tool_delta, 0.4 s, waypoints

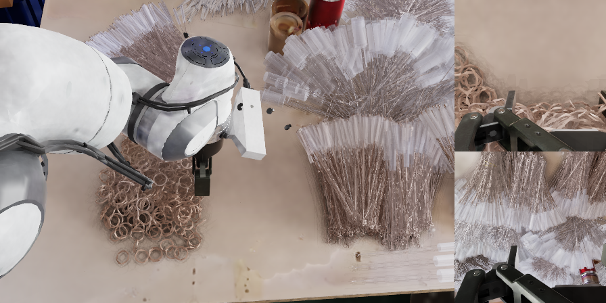R 443 501 354, 1 89 46, -100 3 -2, 88. L -47 874 502, -6 100 2, 4 2 -100, 88. Camera 890, 0 85 53, 100 0 0

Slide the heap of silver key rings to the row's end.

L474486505497498485499
